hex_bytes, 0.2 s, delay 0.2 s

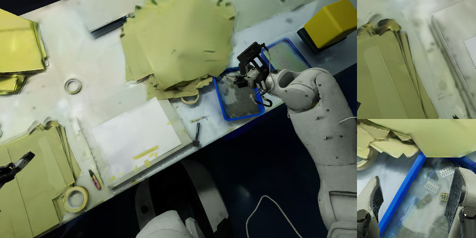R 224 528 285, -51 66 55, 74 2 67, 63. L -531 464 -29, -9 60 79, 99 0 12, 120. Camera 713, 0 98 18, 100 0 0

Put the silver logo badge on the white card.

6978E8988784605876BC6800800800800800800000
